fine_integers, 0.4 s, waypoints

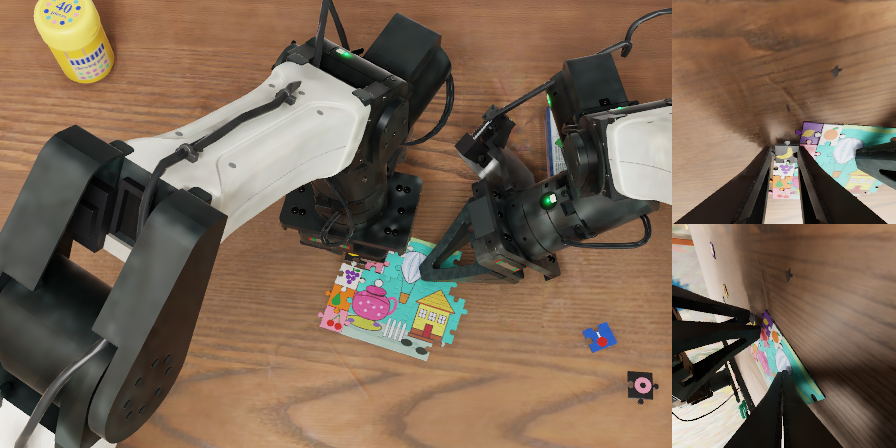R 329 -21 12, -20 80 -57, 10 -56 -82, 0. L 345 48 17, -2 0 -100, -20 -98 1, 23. Camera 5 1 850, 39 7 -92, 6 -100 -5
32930,-2116,1181,-21665,-2273,1548,0,34483,4779,1653,31204,-3202,-309,2258

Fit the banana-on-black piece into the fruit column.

32132,-3389,-1393,-22726,-2014,1926,0,34414,4960,1852,31198,-3878,-395,1658
